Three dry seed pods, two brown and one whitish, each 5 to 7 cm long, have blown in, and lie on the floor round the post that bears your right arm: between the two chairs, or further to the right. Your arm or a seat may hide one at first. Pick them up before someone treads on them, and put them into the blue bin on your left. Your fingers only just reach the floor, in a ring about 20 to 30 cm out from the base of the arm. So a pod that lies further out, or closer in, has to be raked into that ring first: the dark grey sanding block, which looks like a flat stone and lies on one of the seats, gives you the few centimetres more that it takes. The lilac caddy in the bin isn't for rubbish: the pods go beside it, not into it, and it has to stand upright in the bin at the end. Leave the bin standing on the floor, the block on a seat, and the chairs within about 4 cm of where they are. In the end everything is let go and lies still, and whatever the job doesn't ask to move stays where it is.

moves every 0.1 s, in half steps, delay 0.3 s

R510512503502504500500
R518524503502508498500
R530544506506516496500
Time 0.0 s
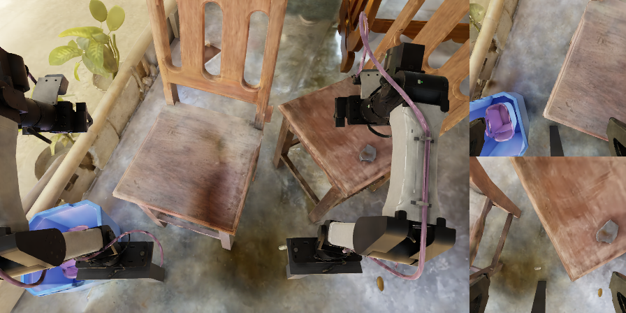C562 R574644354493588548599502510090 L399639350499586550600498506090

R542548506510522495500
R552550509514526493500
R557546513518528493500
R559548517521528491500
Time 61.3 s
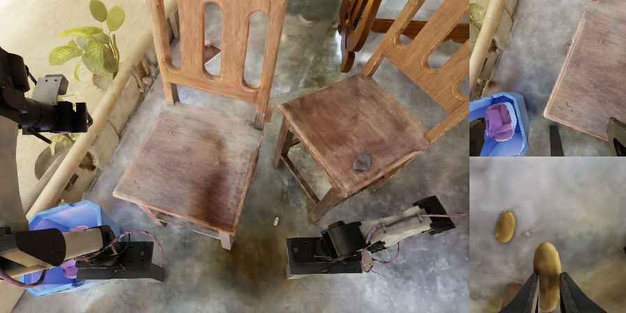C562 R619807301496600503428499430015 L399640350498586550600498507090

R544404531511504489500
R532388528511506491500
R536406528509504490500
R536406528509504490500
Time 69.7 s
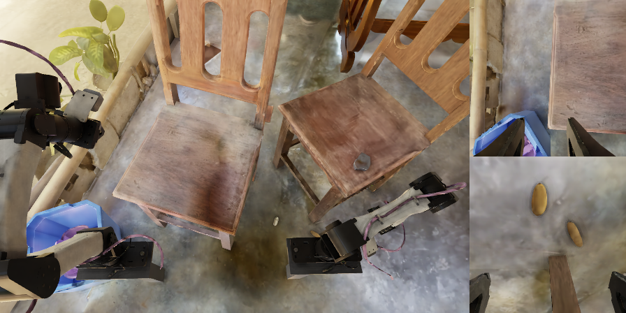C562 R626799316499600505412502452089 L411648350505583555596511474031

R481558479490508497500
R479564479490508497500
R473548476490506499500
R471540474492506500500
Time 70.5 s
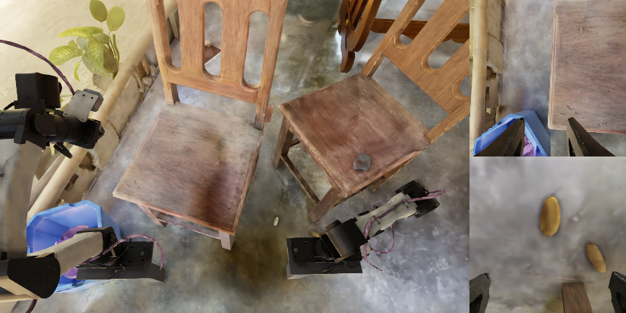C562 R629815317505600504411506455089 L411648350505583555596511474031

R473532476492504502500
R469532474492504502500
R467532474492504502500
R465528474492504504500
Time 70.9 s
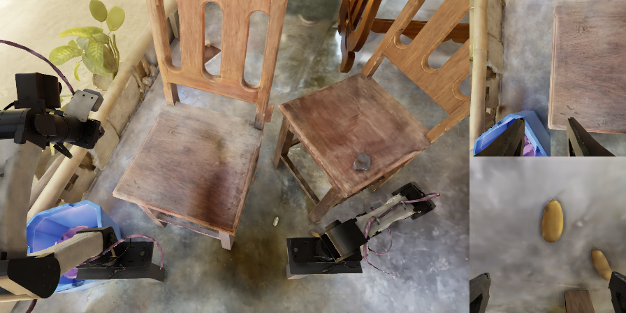C562 R629819317507600504411507456089 L411648350505583555596511474031

R467522474492504504500
R469516474492504504500
R467514474492504504500
R467514474492502504500
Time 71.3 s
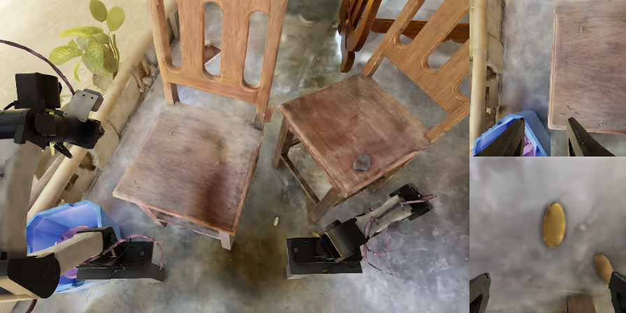C562 R629821317507600503410508456089 L411648350505583555596511474031

R467514474492502504500
R471514476492502504500
R479508485494502502500
R490504491
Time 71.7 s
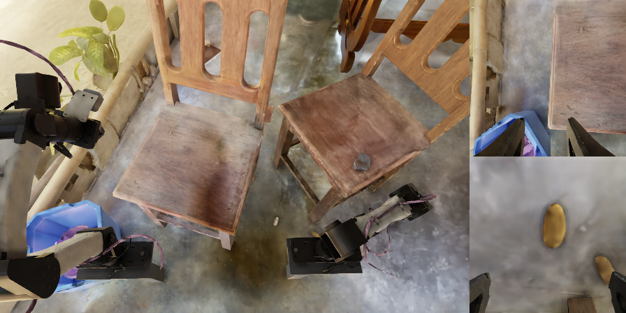C562 R629822317508600503410508457089 L411648350505583555596511474031

hold
hold
hold
hold
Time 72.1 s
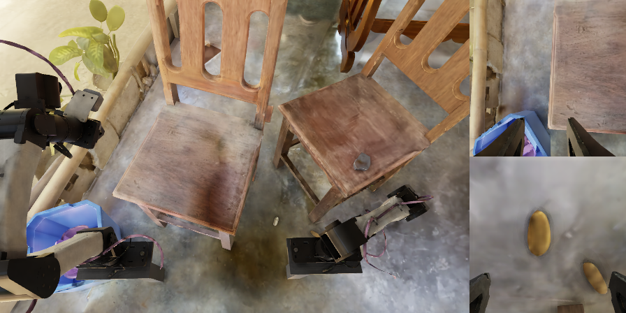C562 R626823314507600500410506457089 L411648350505583555596511474031

hold
R500514498502502502500
R500530496502506502500
R496550492502508504500
R494556492502510506500
R492542492502510508500
R490534491502510508500
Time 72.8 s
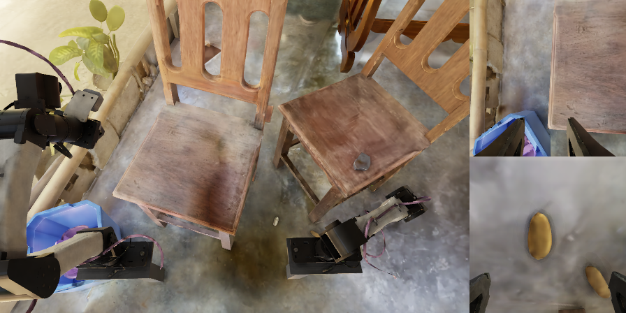C562 R626827314508600500410507458089 L411648350505583555596511474031

R494530496502508506500
R492524498502506506500
R492522498504504504500
R492518498504504504500
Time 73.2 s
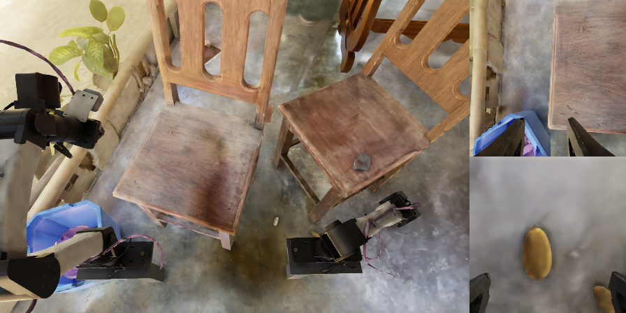C562 R626834313507600499408506461089 L411648350505583555596511474031

R494520498504504504500
R496514500504504504500
R496512500
R498514502
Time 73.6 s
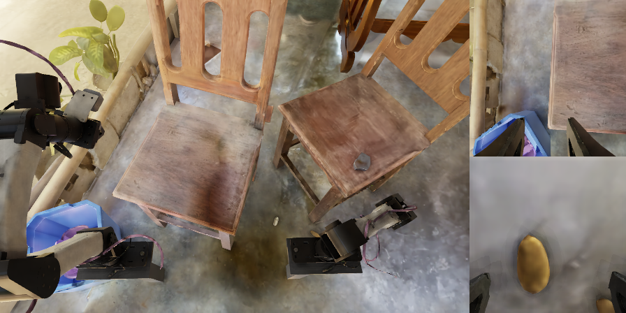C562 R626837313507600499408506462089 L411648350505583555596511474031

R498518502504502502500
R494516500
R492510500
R494504500
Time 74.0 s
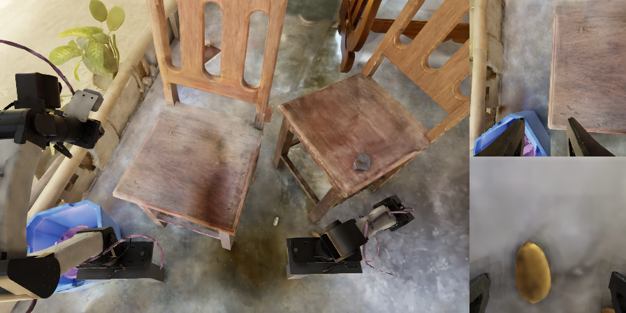C562 R626840313508600500408507462089 L411648350505583555596511474031

R498504502
R498502502
R496502502
R496502500
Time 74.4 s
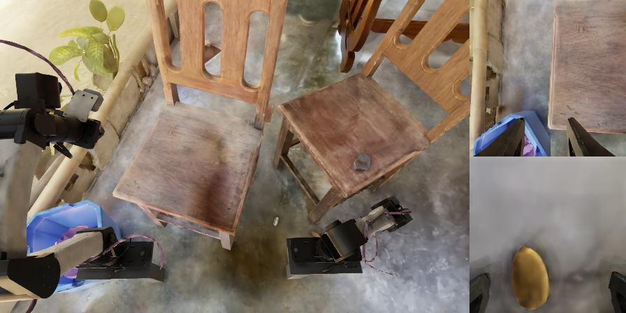C562 R626841313508600499408507462089 L411648350505583555596511474031

R494502500
R492502498
R494502500
R494502500
R496502498
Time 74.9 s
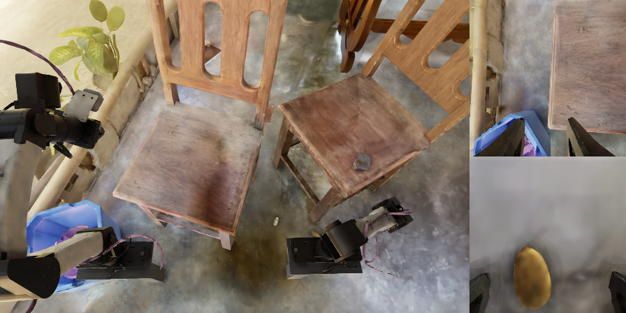C562 R626841313507600501407507463089 L411648350505583555596511474031

R496502498
R496502498
R496502498
R496502498
R496502498
R496502498
R496502498
R496502498
R496502498
R496502498
R496502498
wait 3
R498502498500500500495
R498502498500500500495
R498502498500500500492
R498502498500500500492
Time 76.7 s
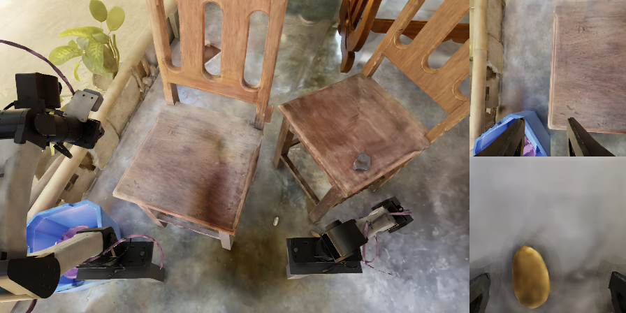C562 R626841313506600501407506463088 L411648350505583555596511474031

R498502498500500500492
R498502498500500500492
R498502500500500500492
R498502500500500500492
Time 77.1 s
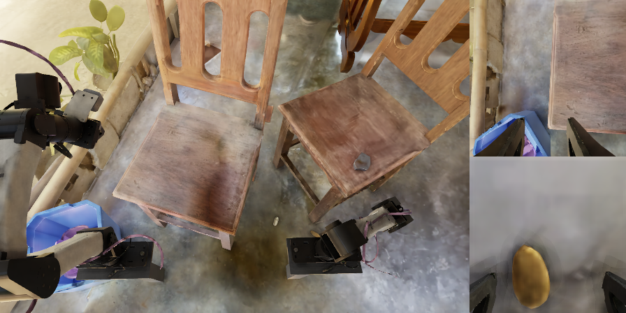C562 R626841313506600501407506463077 L411648350505583555596511474031

R496502498500500500492
R496502498500500500492
R496502498500500500492
R498502500500500500492
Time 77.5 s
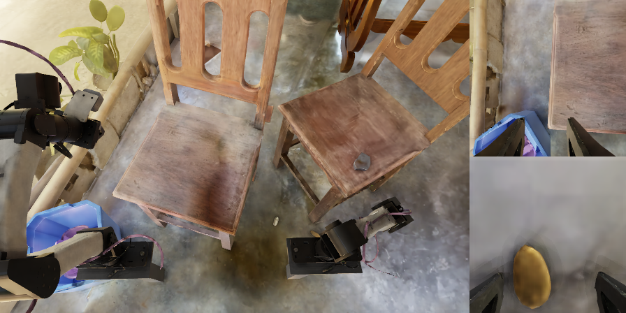C562 R626841313507600501407507464067 L411648350505583555596511474031

R498502498500500502492
R496502498500500502492
R494502498498500502492
R490502497498500502492
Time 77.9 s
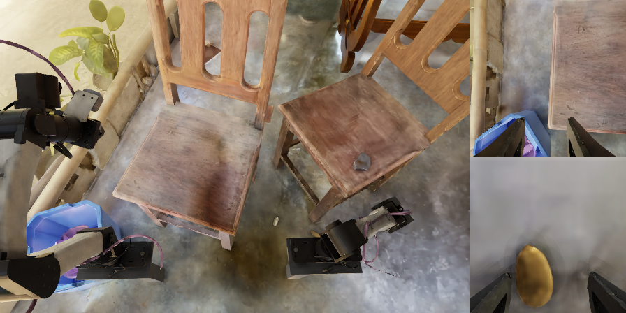C562 R626841313507600501407507464055 L411648350505583555596511474031

R492502498498500502492
R492502498498500502492
R494502498500500502492
R494502498498500502492
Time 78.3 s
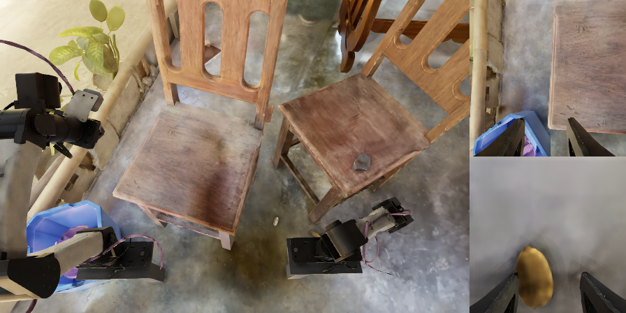C562 R626841313507600501407507464042 L411648350505583555596511474031

R494502498500500502492
R494502500500500502492
R496502498500500500492
R496502500500500500492
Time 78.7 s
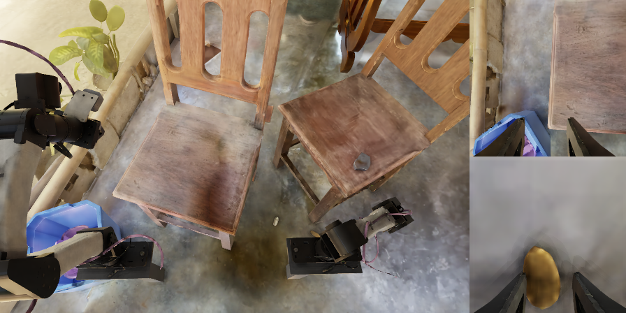C562 R626841313507600501407507464032 L411648350505583555596511474031

R498502500500500500492
R500502500500500500492
R498502498500500500492
R496502498500500500495
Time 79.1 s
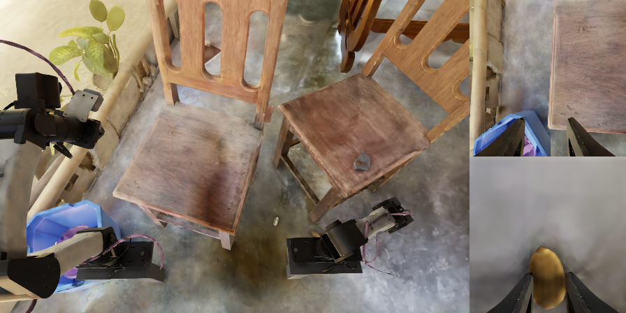C562 R626841313506600501407506464023 L411648350505583555596511474031

R496502498500500500506
hold
hold
hold
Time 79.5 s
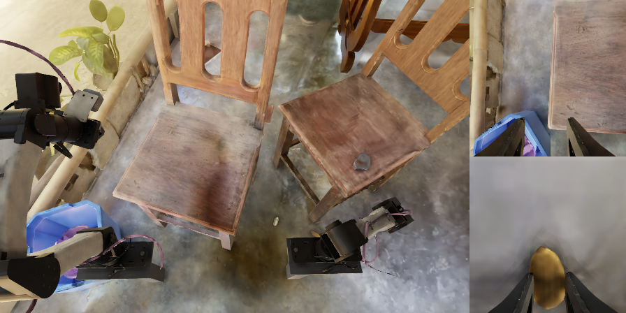C562 R626841313506600501407506464023 L411648350505583555596511474031

hold
R500502500500500500514
R500502500500500500510
R500502500500500500505
R496502500
hold
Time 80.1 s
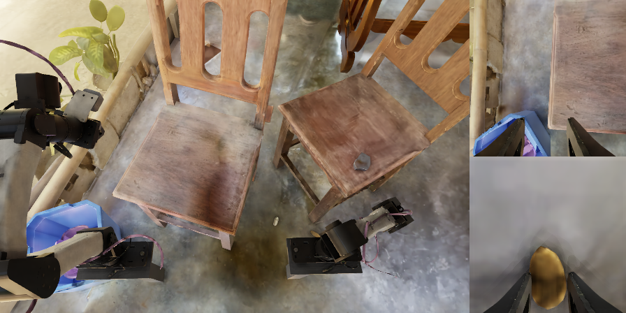C562 R626841313506600501407506464030 L411648350505583555596511474031

R496502498
R496502498
R496502498
hold
R496502498
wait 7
R498502500500500500495
R496502500500500500495
hold
hold
